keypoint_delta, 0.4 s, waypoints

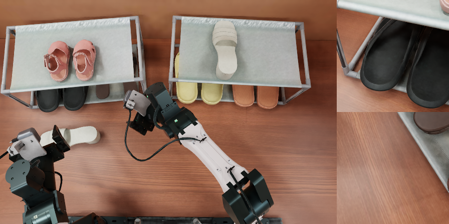R -113 804 234, -69 68 26, 38 3 92, 89. L -378 711 134, -37 38 85, 92 2 40, 93. Camera 969, 0 96 28, 100 0 0

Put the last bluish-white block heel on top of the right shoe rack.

R457536495507491448458492471 L506525444472459514475465486
